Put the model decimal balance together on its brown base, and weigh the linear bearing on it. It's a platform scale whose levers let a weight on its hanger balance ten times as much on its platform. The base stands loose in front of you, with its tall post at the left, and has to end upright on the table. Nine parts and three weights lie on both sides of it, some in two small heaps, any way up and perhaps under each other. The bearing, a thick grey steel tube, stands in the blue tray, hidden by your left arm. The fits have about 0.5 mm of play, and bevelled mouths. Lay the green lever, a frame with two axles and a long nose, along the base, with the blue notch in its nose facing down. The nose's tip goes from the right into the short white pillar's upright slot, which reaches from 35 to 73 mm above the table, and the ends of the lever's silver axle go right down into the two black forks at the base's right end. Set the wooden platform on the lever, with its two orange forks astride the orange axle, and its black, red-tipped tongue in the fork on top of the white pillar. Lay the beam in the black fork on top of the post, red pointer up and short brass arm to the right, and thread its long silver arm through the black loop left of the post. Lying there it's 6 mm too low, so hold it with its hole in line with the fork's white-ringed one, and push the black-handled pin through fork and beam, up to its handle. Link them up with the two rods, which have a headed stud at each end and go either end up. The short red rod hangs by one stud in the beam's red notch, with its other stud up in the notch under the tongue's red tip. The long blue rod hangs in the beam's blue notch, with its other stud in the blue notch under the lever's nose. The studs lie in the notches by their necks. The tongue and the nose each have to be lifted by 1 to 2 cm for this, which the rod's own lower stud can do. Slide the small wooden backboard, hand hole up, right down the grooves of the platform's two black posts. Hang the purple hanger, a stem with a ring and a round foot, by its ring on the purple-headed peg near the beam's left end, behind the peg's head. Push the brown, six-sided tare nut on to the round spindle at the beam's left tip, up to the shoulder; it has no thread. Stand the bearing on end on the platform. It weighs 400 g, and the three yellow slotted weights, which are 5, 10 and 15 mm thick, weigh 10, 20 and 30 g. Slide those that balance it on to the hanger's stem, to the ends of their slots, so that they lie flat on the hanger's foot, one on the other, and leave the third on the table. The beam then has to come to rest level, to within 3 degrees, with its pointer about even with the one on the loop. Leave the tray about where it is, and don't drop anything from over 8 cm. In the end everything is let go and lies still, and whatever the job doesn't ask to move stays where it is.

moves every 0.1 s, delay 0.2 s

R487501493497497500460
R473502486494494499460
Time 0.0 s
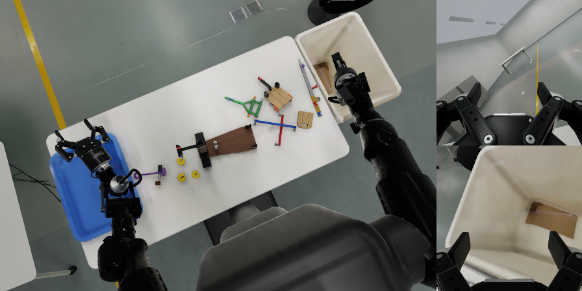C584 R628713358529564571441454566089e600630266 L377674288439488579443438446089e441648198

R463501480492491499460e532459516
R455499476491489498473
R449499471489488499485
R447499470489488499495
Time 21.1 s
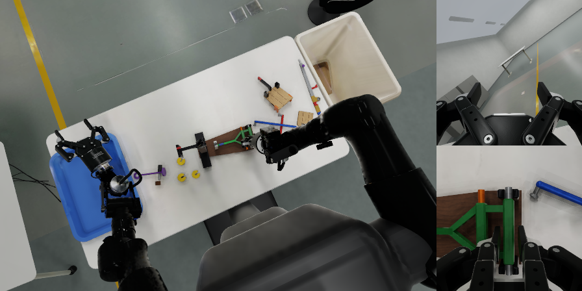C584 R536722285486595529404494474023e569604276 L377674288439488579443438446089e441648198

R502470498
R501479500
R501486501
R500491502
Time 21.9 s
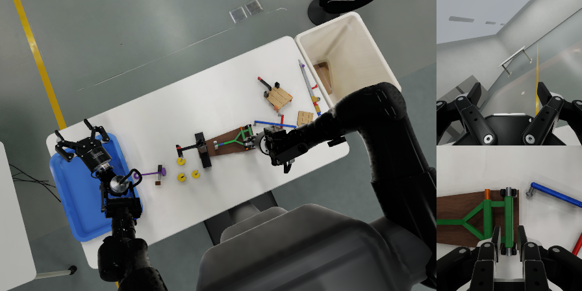C584 R537712284486595529404494474023e570596278 L377674288439488579443438446089e441648198

hold
hold
R500502500
R500502500
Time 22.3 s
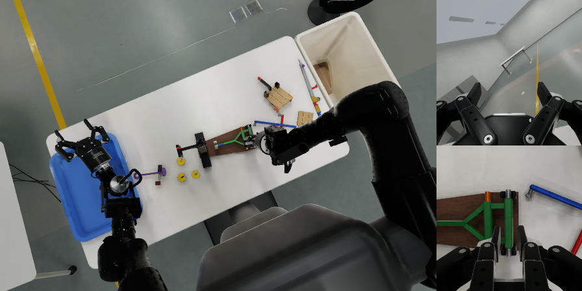C584 R536711285486594530404494474023e570596278 L377674288439488579443438446089e441648198

R500502500
R500502499
R500502498
R500502497
R500502497
R500501498
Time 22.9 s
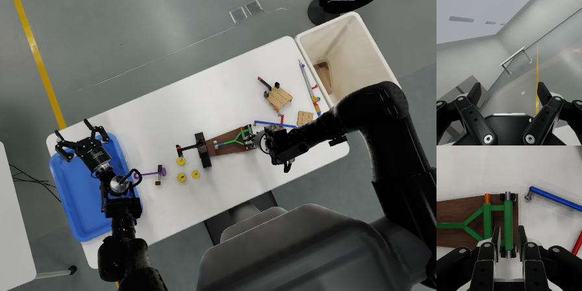C584 R536712285486594530403494475023e570596278 L377674288439488579443438446089e441648198

hold
hold
hold
hold
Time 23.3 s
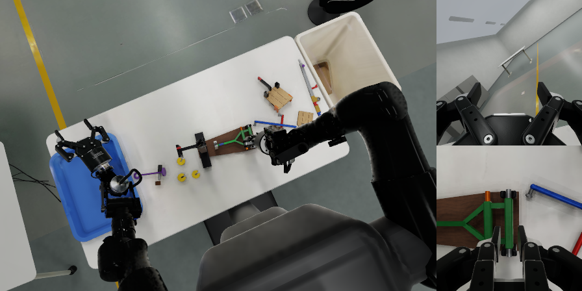C584 R536712284486595529404494474024e571596278 L377674288439488579443438446089e441648198

R503500505499506503506
R506500509497513506506
R508500513495520509500
R510500517494525512500
R510499519493528513500
R511499520493530514500
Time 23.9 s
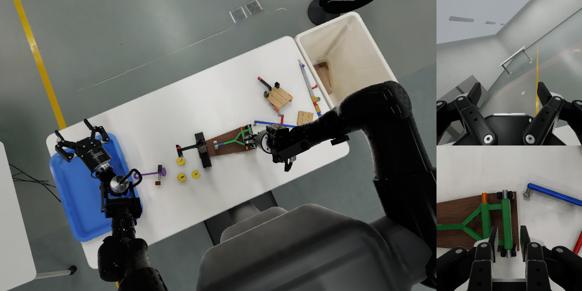C584 R538713286484595527402488486029e576597279 L377674288439488579443438446089e441648198

R512499521493531514500
R512500521493532514500
R513500522493532514500
R513500522493532514500
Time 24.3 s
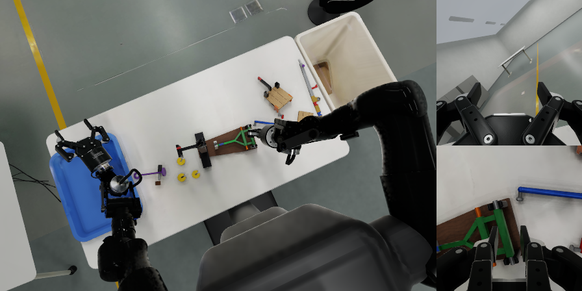C584 R540713289481595526403479506029e583599280 L377674288439488579443438446089e441648198

R513500523493532514500
R513499523492532514500
R514499522492532514500
R514499522492533514500
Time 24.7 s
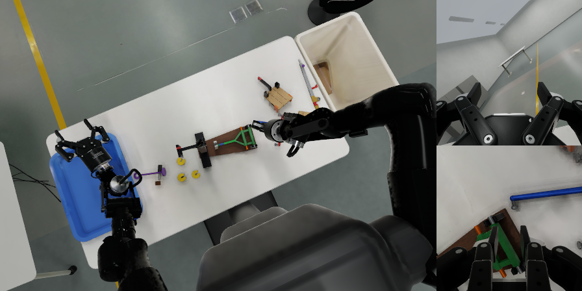C584 R542713293477594525410470531029e591601280 L377674288439488579443438446089e441648198

R514499522492533514500
R514500522492533515500
R514500522492532515500
R514500523493532515500
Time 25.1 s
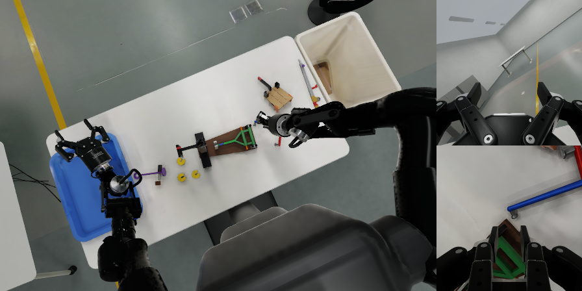C584 R545713297473593525424464554029e599603278 L377674288439488579443438446089e441648198

R514499523493532514500
R514499523493532514500
R514499523492532514500
R515500522492532514500
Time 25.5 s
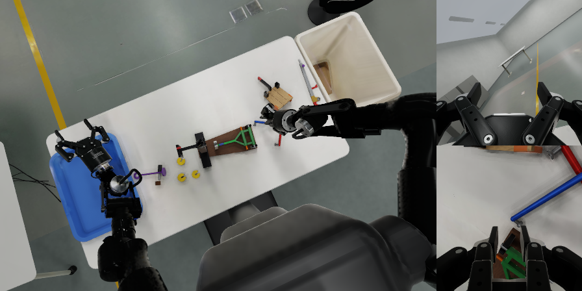C584 R547713301469592526443460572029e605606276 L377674288439488579443438446089e441648198

R515500522492533514500
R515500522492533514500
R515499522492533514500
R515499522492532514500
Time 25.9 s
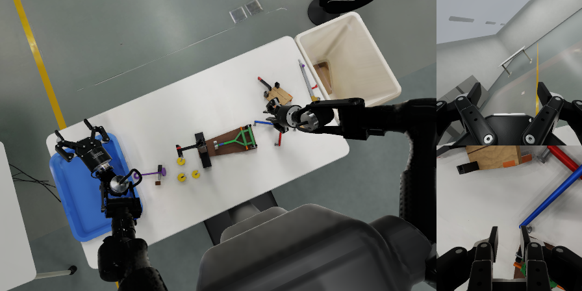C584 R550713306466590528466461586029e610608274 L377674288439488579443438446089e441648198

R515499522493532515500
R515500522493532515500
R515500523493532515500
R515500523492533514500
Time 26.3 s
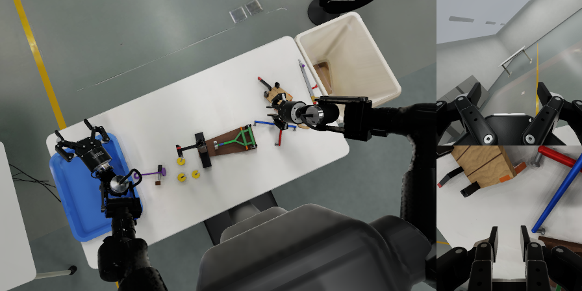C584 R552714310464588531495465594029e613611272 L377674288439488579443438446089e441648198

R515500522492533514500
R515499522492533514500
R516499522492532514500
R516500522492532514500
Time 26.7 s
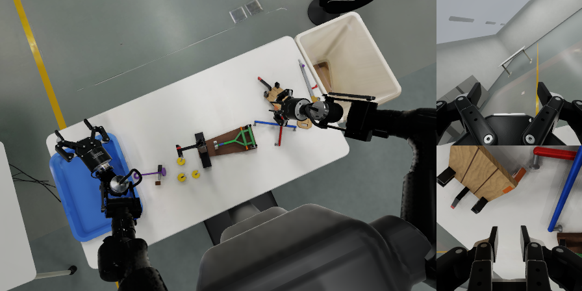C584 R555714315462586535522472593029e616614269 L377674288439488579443438446089e441648198

R516500522492532514500
R516500522492532515500
R513500517494525512500
R511500516495524511500
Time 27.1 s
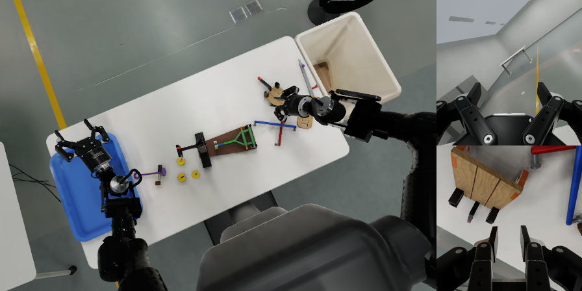C584 R557714319462585538543480588029e617616268 L377674288439488579443438446089e441648198

R510500514495522510500
R509500513495521509500
R507500510496516507500
R506500509496515507500
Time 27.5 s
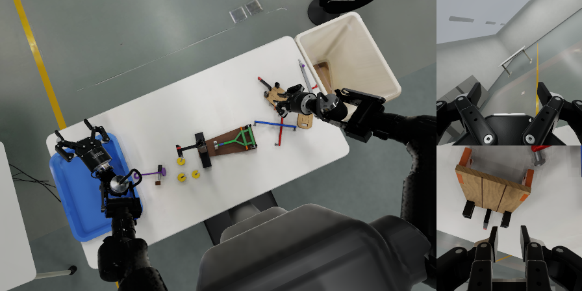C584 R560714322463583541560488579029e618617266 L377674288439488579443438446089e441648198

R506500509497513506500
R506500508497513506500
R505500509497513506500
R505499508497513506500
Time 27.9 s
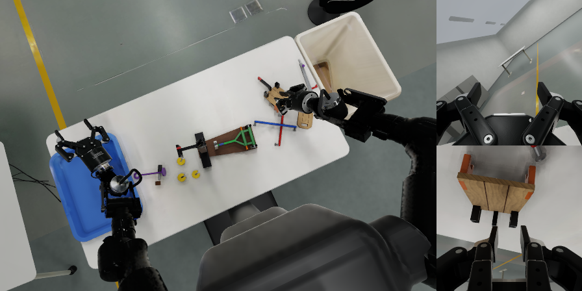C584 R561714324463583542568493573029e619619265 L377674288439488579443438446089e441648198

R504499507497510505500
R503499505498507504500
R502500503499505502500
R501500502499503502500
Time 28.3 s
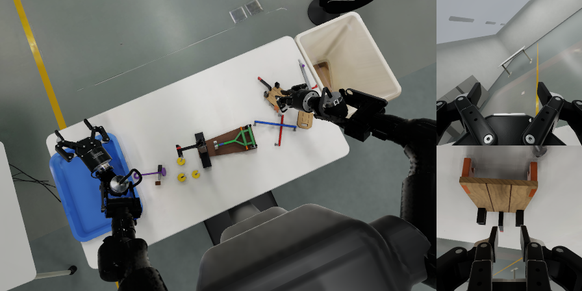C584 R562714326464582544575497567029e619619265 L377674288439488579443438446089e441648198

hold
hold
hold
hold
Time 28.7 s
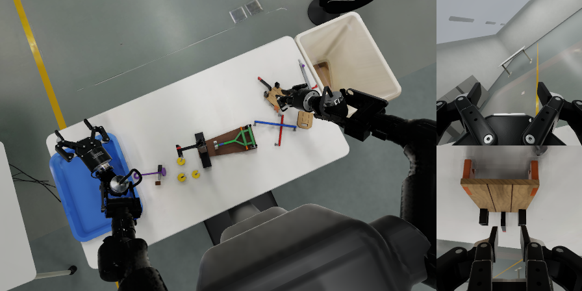C584 R562714327464582544576499565029e619620265 L377674288439488579443438446089e441648198

hold
hold
hold
R487506505
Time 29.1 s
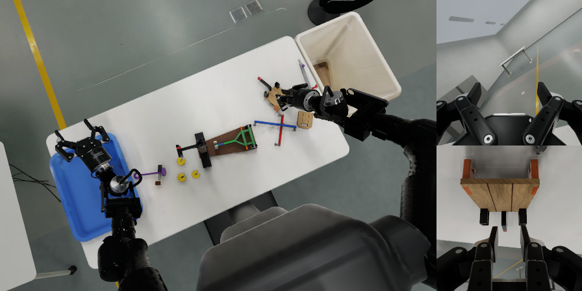C584 R562714327463582544577500564029e618620265 L377674288439488579443438446089e441648198

R477511510
R474512511
R473516513
R476518512
R478519511
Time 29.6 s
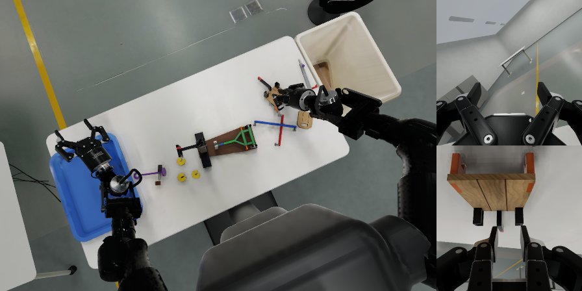C584 R557717329463582544577500564029e613623266 L377674288439488579443438446089e441648198

R482517510
R486516509
R490514507
R493513506
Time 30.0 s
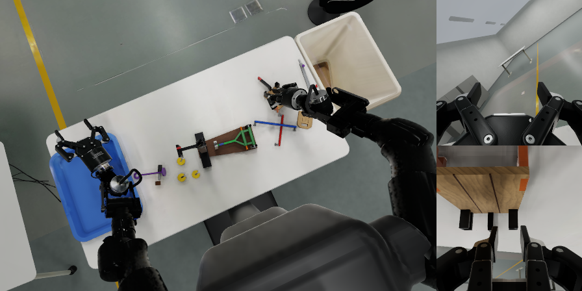C584 R553721330463582544577500564029e607626266 L377674288439488579443438446089e441648198

R494511505
R496509505
R496508504
R497508504
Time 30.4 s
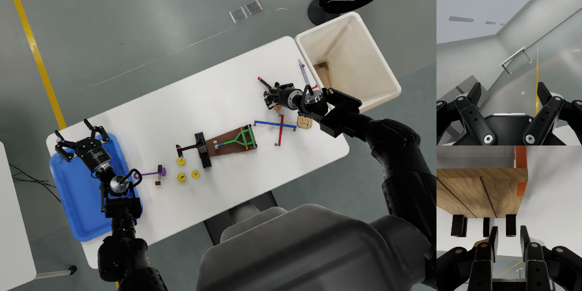C584 R552724331463582544577500564029e603629266 L377674288439488579443438446089e441648198

R497508504
R498506504
R498503503
R498501503
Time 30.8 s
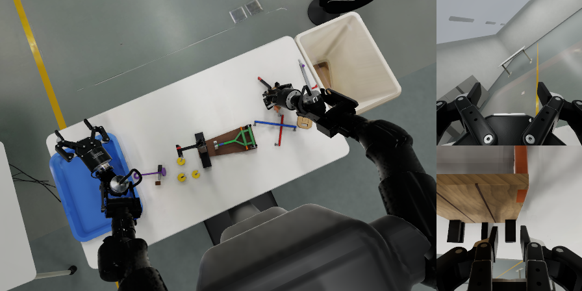C584 R552726331463582544577500564029e601630266 L377674288439488579443438446089e441648198

R499500503
R499499502
R499499502
R499499502
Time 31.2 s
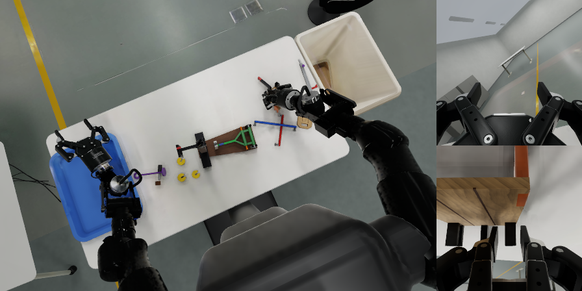C584 R551727332463582544577500564029e600630266 L377674288439488579443438446089e441648198

R499499502
hold
hold
hold
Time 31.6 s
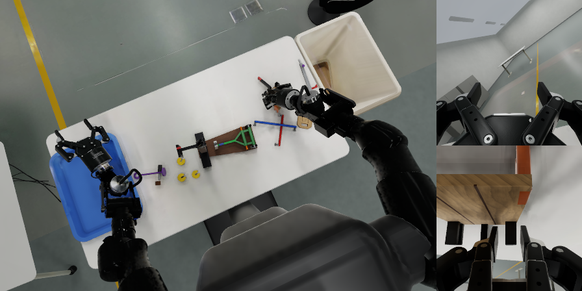C584 R551727332463582544576499565029e599630266 L377674288439488579443438446089e441648198

hold
R500500499500500500471
R501500499500500500471
R501500499500500500483
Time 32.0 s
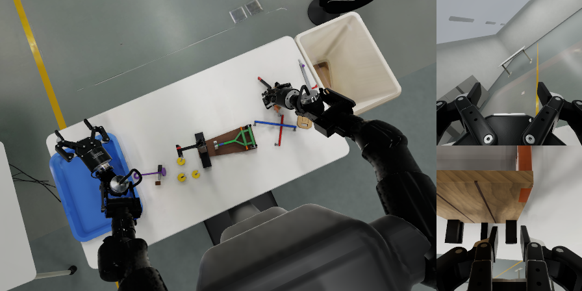C584 R551726332463582544576499565015e599630266 L377674288439488579443438446089e441648198

R501500499500500500488
R502500500500501499488
R503500500500501499488
R502495500
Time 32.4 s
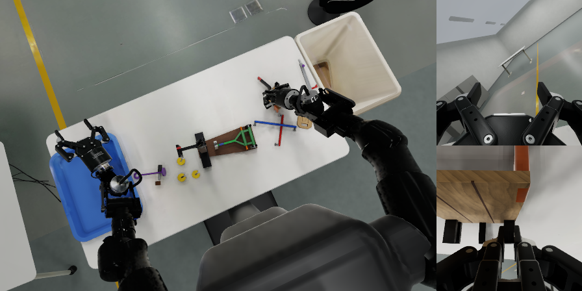C584 R550726332463582544576499565013e599630266 L377674288439488579443438446089e441648198

R502489500
R501479500
R500470500
R499462500
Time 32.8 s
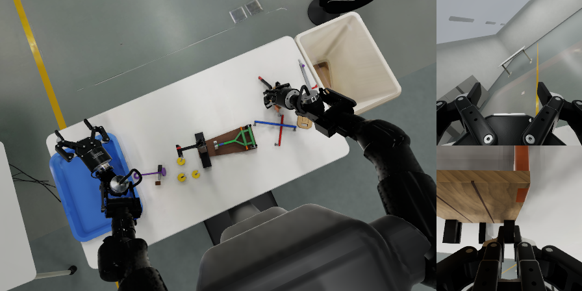C584 R551725332464582544576498565013e602629267 L377674288439488579443438446089e441648198

R498456501
R498464501
R498473501
R498482501
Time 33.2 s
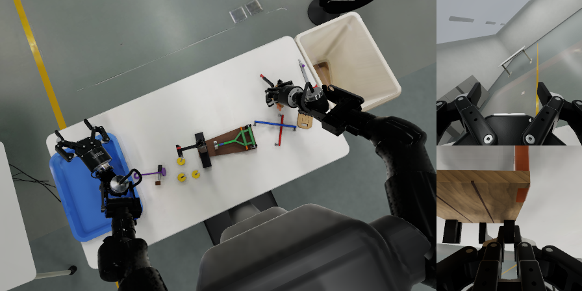C584 R552717332464582544577499564013e607625268 L377674288439488579443438446089e441648198

R498488501
R498492501
R498495501
R499498501
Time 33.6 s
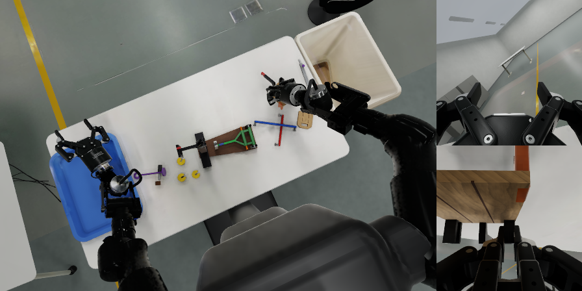C584 R551713332464582544576499564013e610623268 L377674288439488579443438446089e441648198

hold
hold
R500502500
R500502500
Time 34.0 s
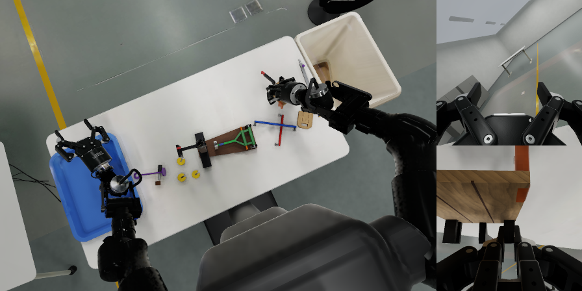C584 R551712332464582544576499564013e610622268 L377674288439488579443438446089e441648198

R500502500
R499502500
R498502499
R499501499
hold
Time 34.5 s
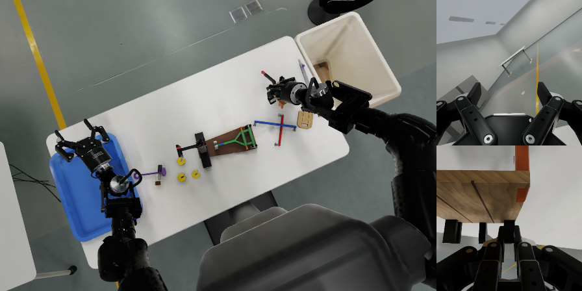C584 R551713332464582544577499564013e610622268 L377674288439488579443438446089e441648198

hold
hold
hold
hold
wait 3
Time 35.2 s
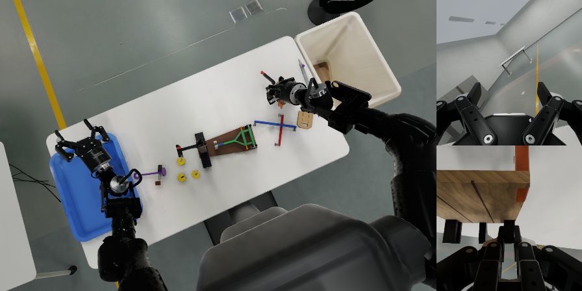C584 R551713332464582544576499565013e610622268 L377674288439488579443438446089e441648198

R502501501
R502501501
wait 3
R491498487500493502490
R482496474501486504490
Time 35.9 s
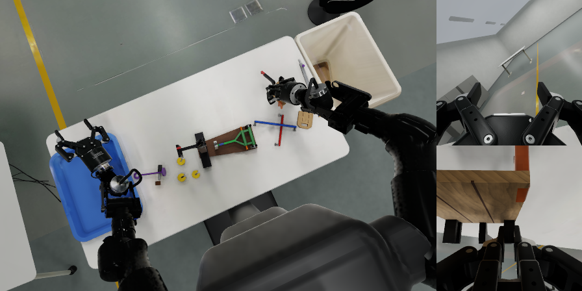C584 R551713332464582544577499564013e610622268 L377674288439488579443438446089e441648198

R480496473501486505490
R474494465502481506490
R470493460502479507490
R473494464502481506490
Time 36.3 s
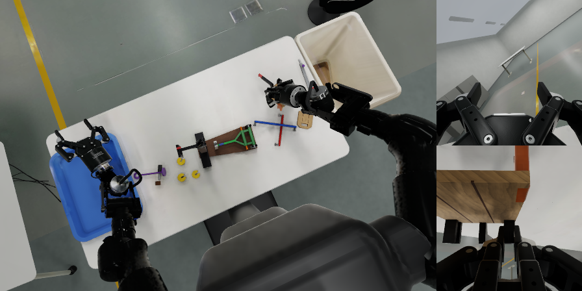C584 R548712327457581541569500572013e612621268 L377674288439488579443438446089e441648198

R470493459502479506490
R468492456502477507490
R473493461501480506490
R470492458501478507490
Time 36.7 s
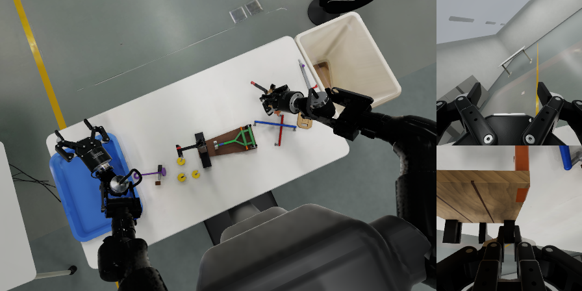C584 R542711319449578536559502581013e614621267 L377674288439488579443438446089e441648198

R468492454501476507490
R473493460501479506490
R470492457502477507490
R468491455502476507490
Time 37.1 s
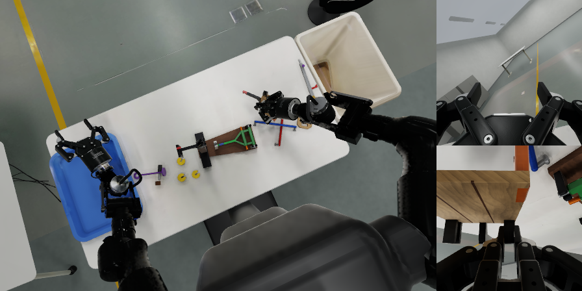C584 R536710310440576527545503589013e615620267 L377674288439488579443438446089e441648198

R472492462502479506490
R469491458502477507490
R466490455502476507490
R470491460502479507490
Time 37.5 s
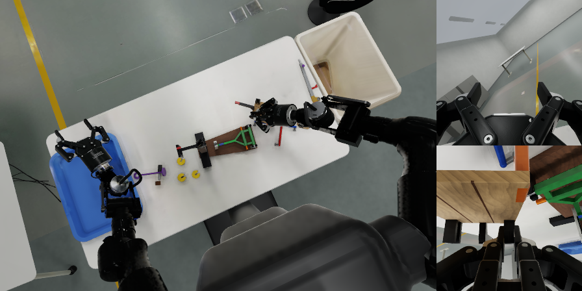C584 R531709300433572516527504596013e614620267 L377674288439488579443438446089e441648198

R467490457502477507490
R466490454502476508490
R470491460502479507490
R468490457502477507490
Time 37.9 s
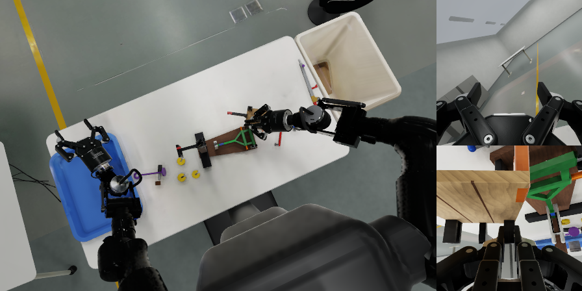C584 R524707291428569505511503599013e612621268 L377674288439488579443438446089e441648198

R468490456502477507490
R471491461502479506490
R472492462502480506490
R475493465501481506490
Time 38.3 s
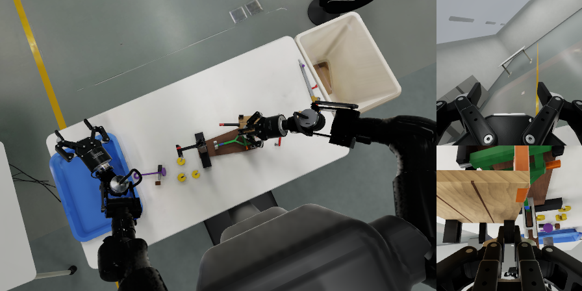C584 R518706282425565494494502600013e609621269 L377674288439488579443438446089e441648198

R477494468501483505490
R479495471501485505490
R482495475501487504490
R485499481501490504490
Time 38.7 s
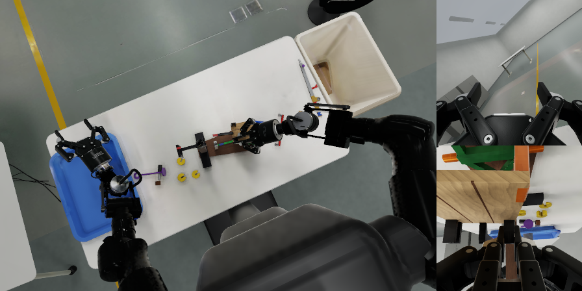C584 R514705275424563486483501599013e607622269 L377674288439488579443438446089e441648198

R489501486501492503490
R491504491501495502490
R493505493501496502490
R494506495500497501490
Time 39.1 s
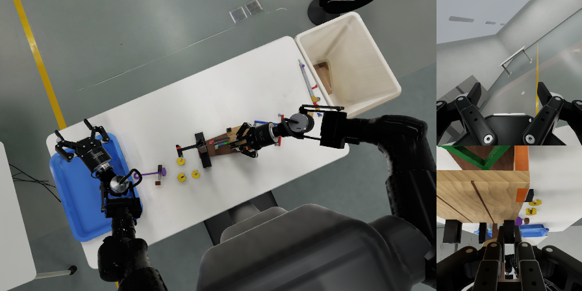C584 R512705271423561481476500597013e604623270 L377674288439488579443438446089e441648198

R495507495e490502502
R496507495e490501502
R497505496
R496501498
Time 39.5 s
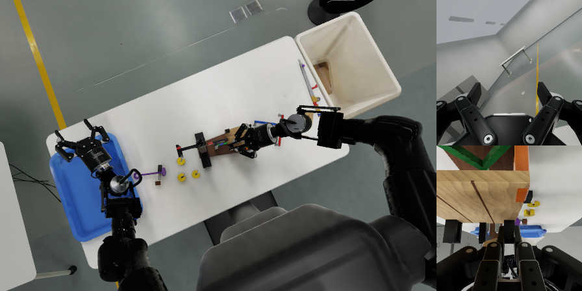C584 R512707270424562480474500597013e603624270 L377674288439488579443438446089e441648198

R496499500
R496498500
R496497500
R496497500
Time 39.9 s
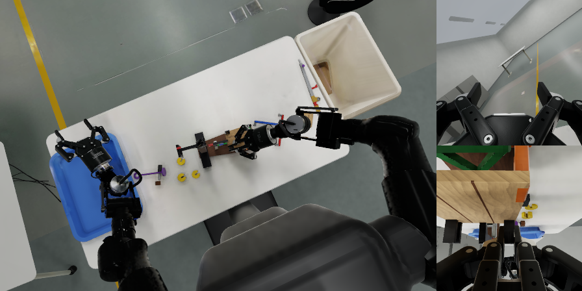C584 R511708270424561479474500596013e601624270 L377674288439488579443438446089e441648198

R497498500
R498498500
hold
hold
